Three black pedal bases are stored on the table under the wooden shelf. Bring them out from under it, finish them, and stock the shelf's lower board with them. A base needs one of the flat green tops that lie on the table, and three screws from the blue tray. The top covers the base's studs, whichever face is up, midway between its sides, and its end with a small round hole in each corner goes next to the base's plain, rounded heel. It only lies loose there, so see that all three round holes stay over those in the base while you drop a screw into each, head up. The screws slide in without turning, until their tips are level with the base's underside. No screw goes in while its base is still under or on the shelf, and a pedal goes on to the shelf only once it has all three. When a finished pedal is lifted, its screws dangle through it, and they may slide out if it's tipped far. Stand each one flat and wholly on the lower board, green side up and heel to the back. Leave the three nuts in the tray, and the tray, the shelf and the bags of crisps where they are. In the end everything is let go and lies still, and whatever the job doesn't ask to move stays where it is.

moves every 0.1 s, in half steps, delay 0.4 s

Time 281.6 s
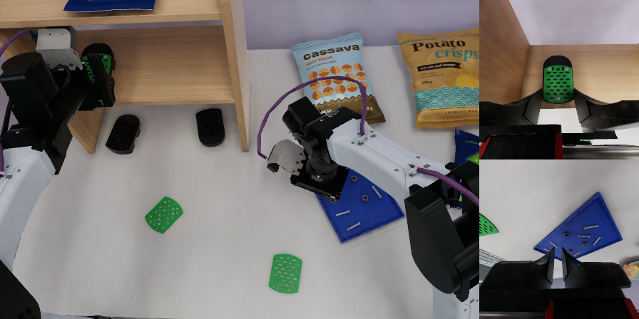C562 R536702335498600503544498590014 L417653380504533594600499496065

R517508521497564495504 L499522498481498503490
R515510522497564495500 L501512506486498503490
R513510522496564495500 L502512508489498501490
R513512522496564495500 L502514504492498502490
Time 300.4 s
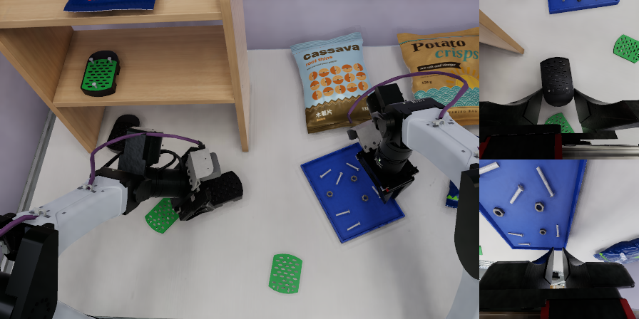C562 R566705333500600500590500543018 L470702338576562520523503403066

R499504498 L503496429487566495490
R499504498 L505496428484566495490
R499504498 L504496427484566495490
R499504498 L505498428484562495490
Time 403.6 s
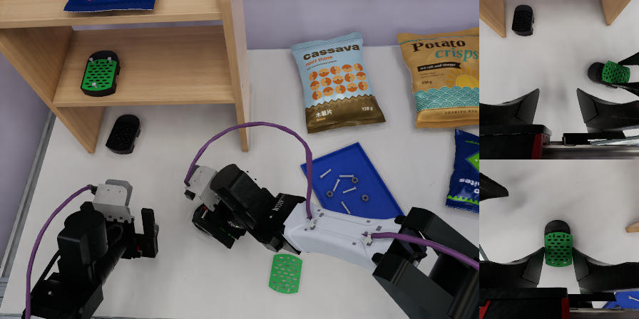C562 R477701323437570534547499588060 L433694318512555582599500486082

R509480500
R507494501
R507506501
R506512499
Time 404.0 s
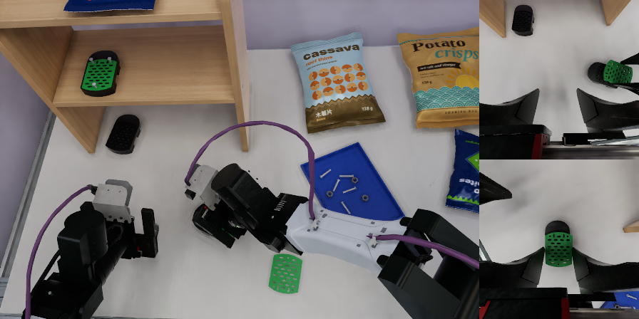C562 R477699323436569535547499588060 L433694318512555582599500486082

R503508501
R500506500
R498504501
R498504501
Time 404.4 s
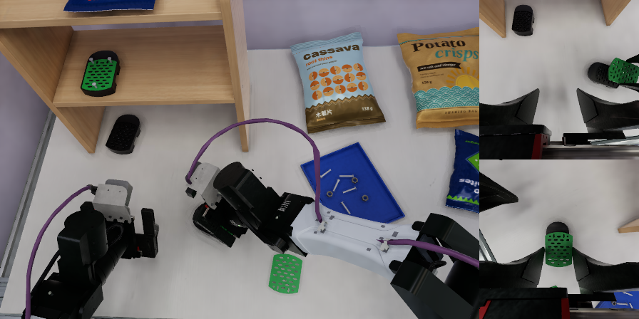C562 R477696323435567536547499588060 L433694318512555582599500486082

R499504503
R499504503
hold
hold
R498504501
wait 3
R521506488496498497490
R543510474496498495490
R560512464493498495490
R562498463494498496490
R545474469
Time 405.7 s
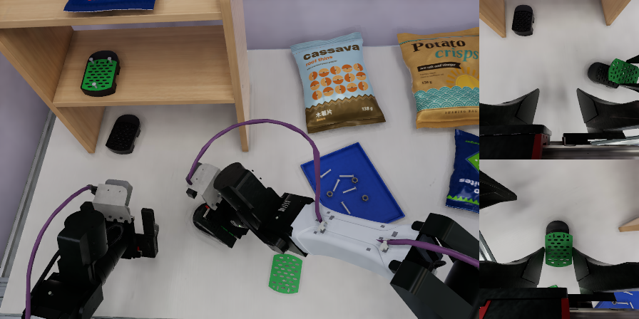C562 R478697323436568536547499588060 L433694318512555582599500486082

R532468475500496504490
R526478476
R523486478496496502490
R521490479
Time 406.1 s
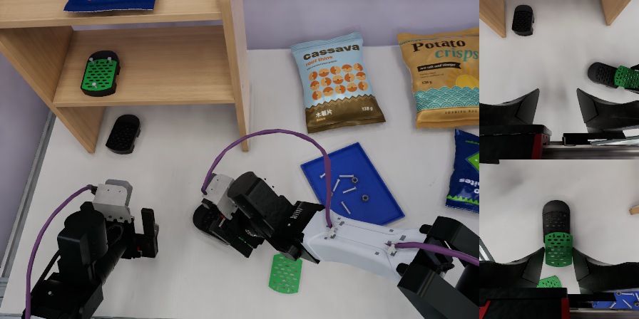C562 R487702319441573533548499588060 L433694318512555582599500486082

R519488480
R519484480
R519484480497496504490
R518484482
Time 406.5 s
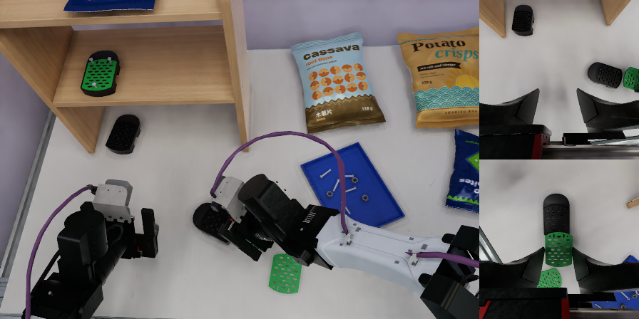C562 R491701316441574533548499588060 L433694318512555582599500486082

R513484485
R509486487
R505486488
R504486489
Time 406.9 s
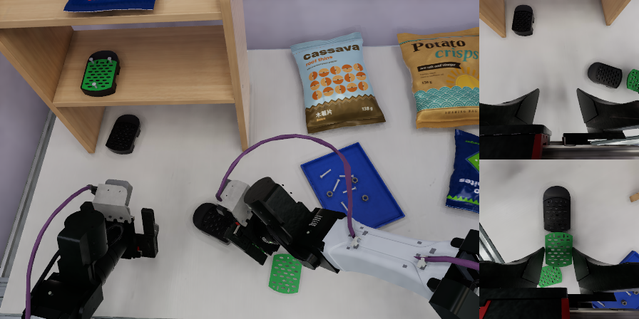C562 R493701315441574532548500588060 L433694318512555582599500486082

R504484489
R504484489
R503486492
R500490496
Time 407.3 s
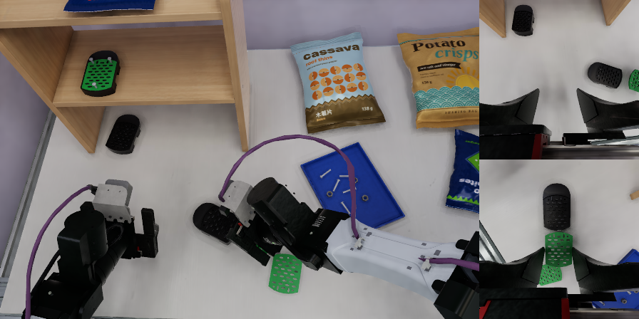C562 R494701314441574532548500588060 L433694318512555582599500486082

hold
R501504497
R501504497
R502504499
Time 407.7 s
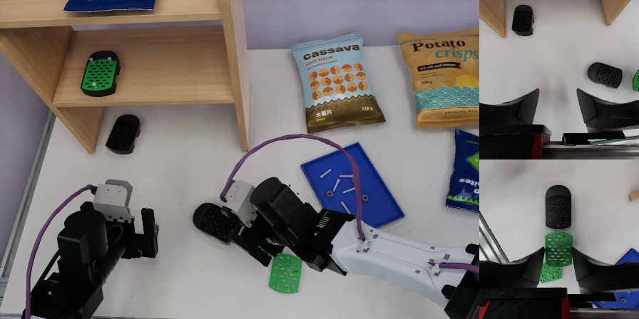C562 R495699313440573531547501588060 L433694318512555582599500486082

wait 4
R478500513
R454500525
R428500540503500501490
R417500549504500503490
R421500543
R441498525
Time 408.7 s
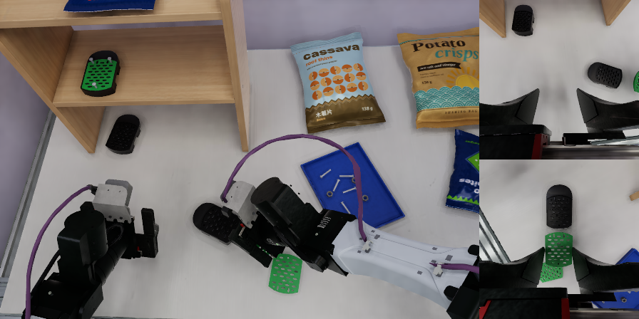C562 R494699313440574530546502589060 L433694318512555582599500486082

R447502519
R453506514
R452510517
R456514515
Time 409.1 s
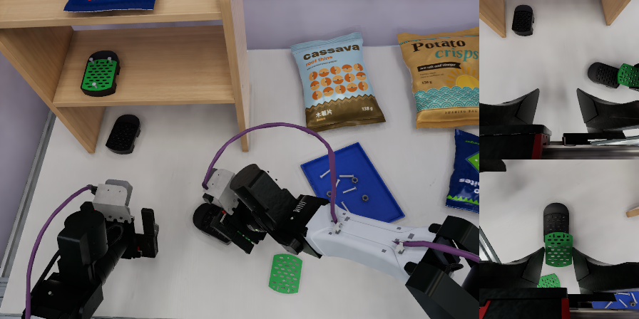C562 R485700320439573531546501589060 L433694318512555582599500486082

R461510512
R469510509
R474512506
R476516505499502498490
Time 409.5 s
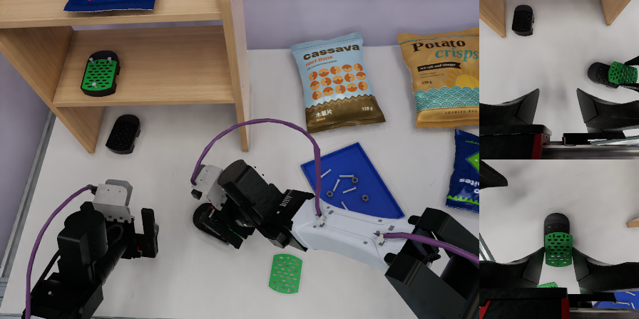C562 R480701322438573530545501589060 L433694318512555582599500486082

R476518505
R474514506
R477508503
R475500503
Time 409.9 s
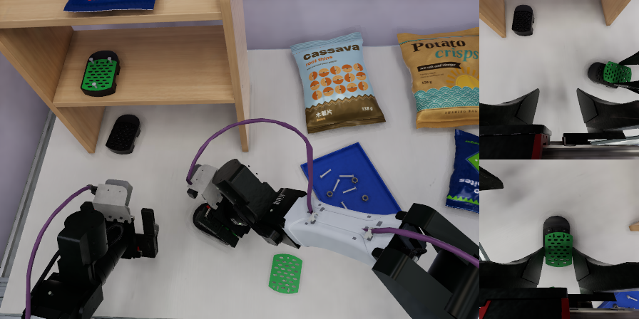C562 R479703323439573530545501589060 L433694318512555582599500486082

R475498503
R475496503
R476496505
R479498503
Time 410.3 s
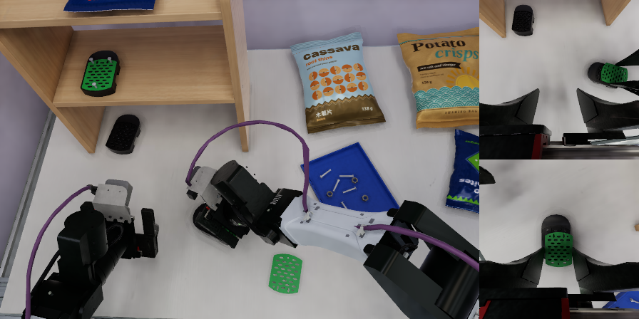C562 R479706324440575529545502589060 L433694318512555582599500486082

R488498503
R495500504
R497498504
R497496504
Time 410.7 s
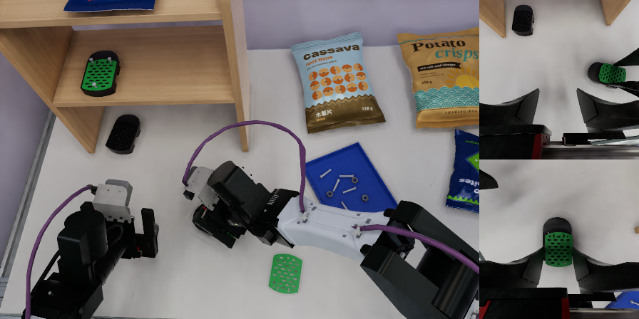C562 R477706324440574529545501589060 L433694318512555582599500486082

R499498503
hold
hold
hold
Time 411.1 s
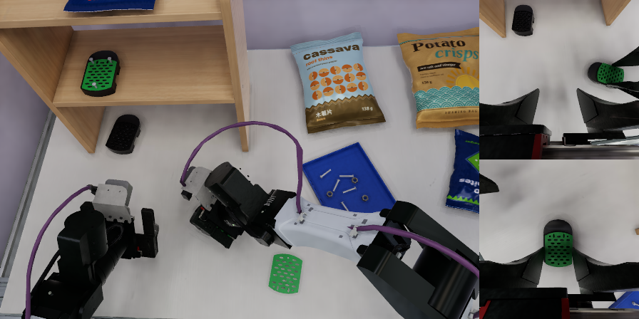C562 R476706324440574530546501589060 L433694318512555582599500486082

hold
R499502498
R496504497
R496504497
R496502497
R496500497
R496498497
R498498496
hold
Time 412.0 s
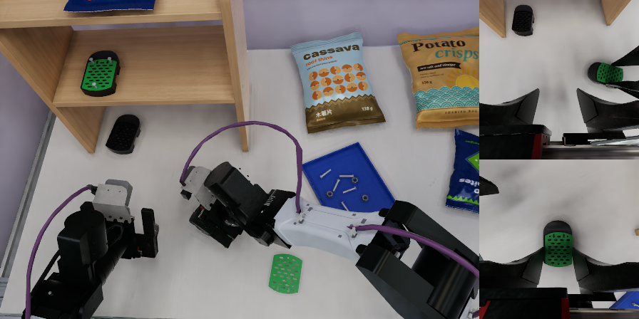C562 R475706324440574530546501589060 L433694318512555582599500486082

hold
hold
hold
R500500500500500500514
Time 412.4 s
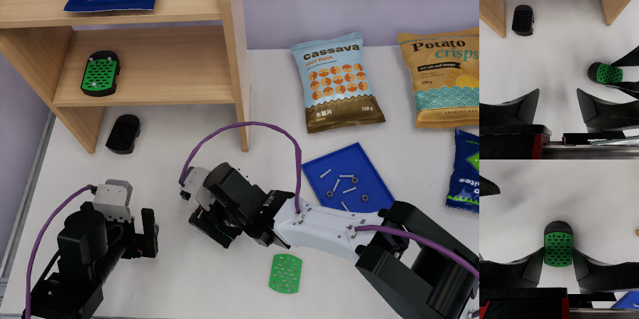C562 R475706324439574530546501589060 L433694318512555582599500486082

R500500500500500500513
R500500500500500500512
hold
hold
hold
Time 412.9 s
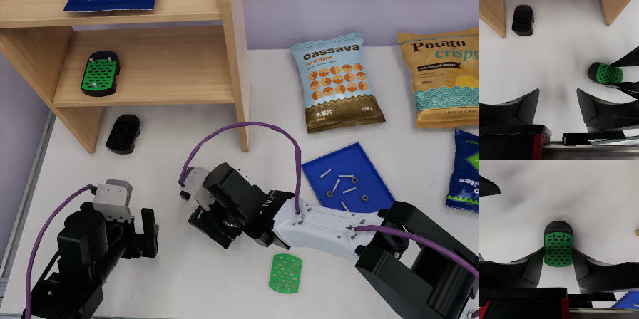C562 R475706324440574530546501589065 L433694318512555582599500486082

hold
R500488500501500502500
R500476500504500505500
R502454499506500508500
R503434501508500512500
R534434501503510501494
R566444503497518490494
R572468501492518484500
R593494503484522477493
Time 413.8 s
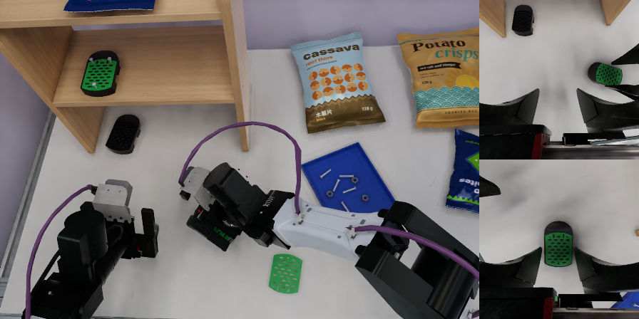C562 R475705324439573531546501589072 L433694318512555582599500486082

R607510505479526470494
R602508508481526471495
R604498507480526472493
R605490504480526472494
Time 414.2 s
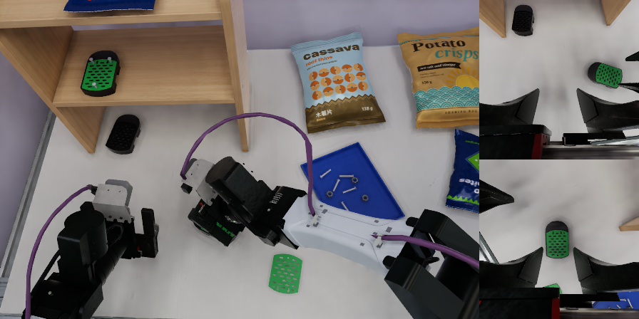C562 R478697323441573534549500587066 L433694318512555582599500486082

R591486504482524478500
R599488503479526475493
R608492503476528474493
R598492499478524477495
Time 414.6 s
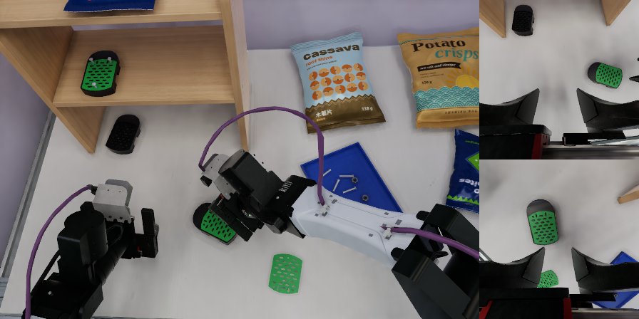C562 R491701325455583532559500581056 L433694318512555582599500486082

R604496498474526475494
R609502491471526472494
R596500491474522475495
R602508490470524475493
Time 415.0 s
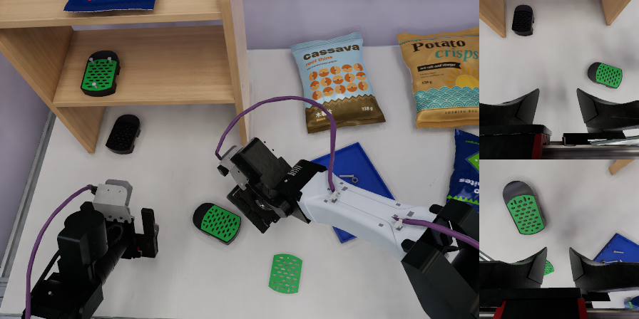C562 R502700326468590529568501574048 L433694318512555582599500486082

R611516486464526473493
R599518483467522474495
R607518481463524474493
R607516478460524473494
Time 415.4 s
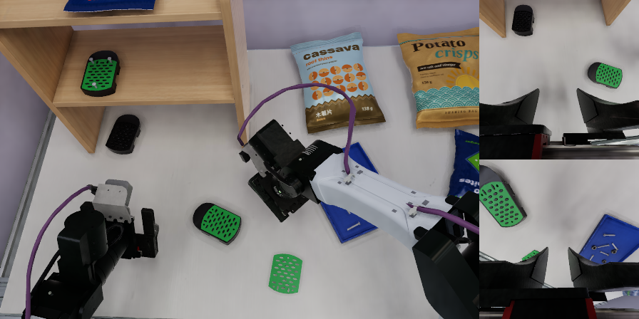C562 R513699328478595524576501565041 L433694318512555582599500486082

R596512477464522477500
R592512475463520478494
R586512471464518482494
R578510473467516483495
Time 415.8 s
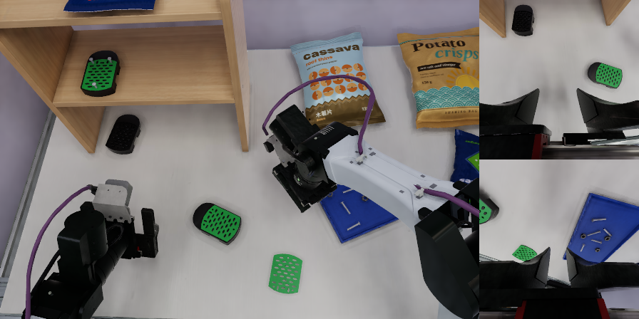C562 R525700329489598515583501556032 L433694318512555582599500486082

R569510473470514484500
R555506471473510486500
R544508472477506489500
R540512472480506490500
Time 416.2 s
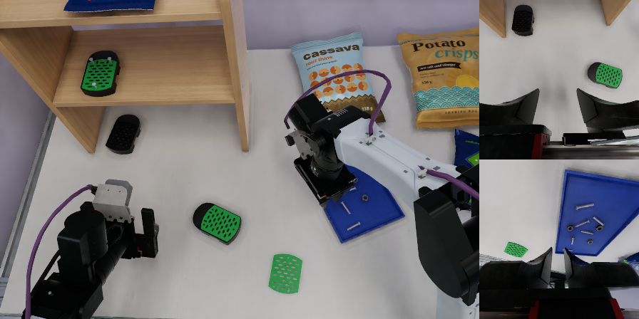C562 R535701330497600505588501547025 L433694318512555582599500486082

R539514474480506492500
R537516475480504492500
R539518474480504492500
R539518474480504492500
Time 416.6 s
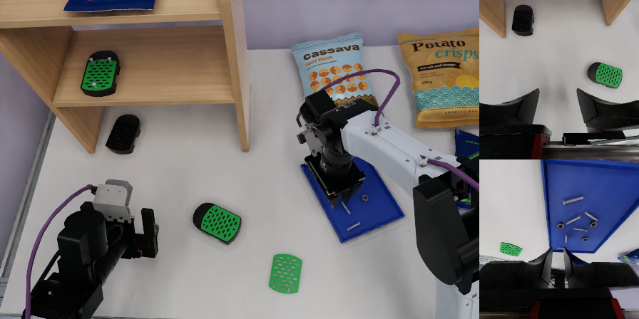C562 R540703331500600499591501542024 L433694318512555582599500486082

R533514473483504493500
R529510472483502493500
R527506473484502495500
R526506472486502494500
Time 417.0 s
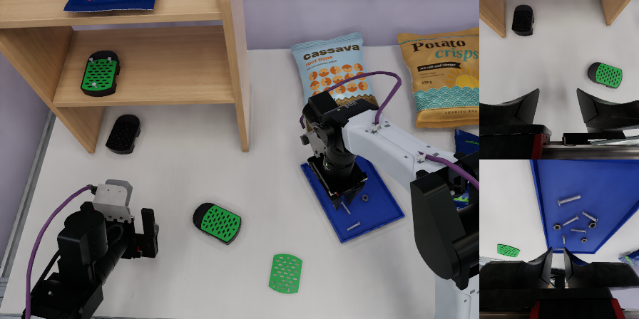C562 R542705331501600496591501541024 L433694318512555582599500486082

R526506472486502494500
R524506472486502494500
R524506472486500494500
R519506475486500494500
R513506480489498496500
R506504486494498496500
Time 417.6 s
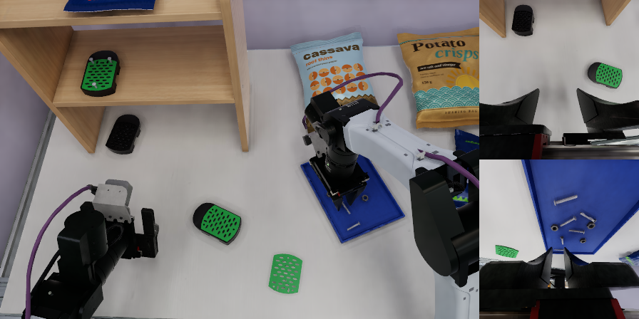C562 R543705331501600495592501540024 L433694318512555582599500486082

R504500494
hold
R499496503
R497498504
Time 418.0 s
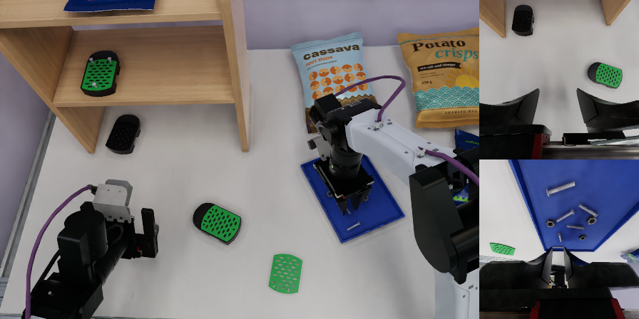C562 R546706328504599489592501539024 L433694318512555582599500486082

R497498504
R497498504
R500498504
R500498504
R497498504
R497498504
R497498504
R500498504
R493502517504492503500
R486506527504486503500
R485508532504484503500
R485512537504484503494
R485514529502484504494
